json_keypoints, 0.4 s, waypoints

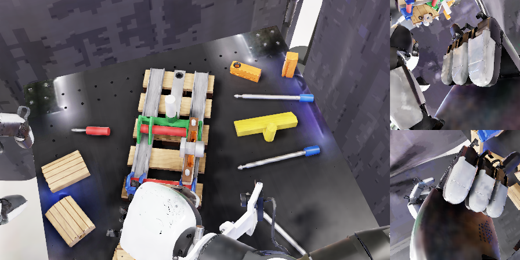R 359 47 61, 1 9 -100, -72 -69 -7, 52, tips 31 109 73, 32 32 80, 25 75 6, 39 75 -6, 52 74 -22. L 456 213 181, 1 -64 -77, 91 -31 27, 58, tips 22 -109 71, 20 -27 74, 23 -72 9, 39 -70 -3, 56 -67 -12. Camera 171 74 698, 47 -14 -87, -29 -96 0
{"right": {"points": [357.6, 36.4, 180.7, 384.9, 71.6, 63.6, 333.0, 22.4, 58.7], "thumb": [30.8, 108.5, 73.4], "index": [32.3, 31.7, 80.1], "middle": [24.6, 74.8, 6.2], "ring": [39.4, 75.1, -6.1], "little": [52.2, 74.2, -22.4]}, "left": {"points": [455.5, 290.6, 273.2, 491.7, 201.2, 191.9, 421.1, 225.6, 170.7], "thumb": [21.8, -109.1, 71.3], "index": [20.2, -27.2, 74.4], "middle": [22.8, -72.2, 8.8], "ring": [39.3, -70.5, -3.2], "little": [55.8, -67.1, -12.2]}}

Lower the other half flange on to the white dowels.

{"right": {"points": [337.8, 60.6, 171.5, 367.8, 84.9, 51.4, 308.7, 34.3, 51.7], "thumb": [30.8, 108.2, 73.3], "index": [32.3, 31.8, 80.1]}, "left": {"points": [455.4, 290.4, 273.3, 494.1, 200.1, 192.9, 418.7, 226.2, 170.1], "thumb": [21.9, -108.6, 71.3]}}
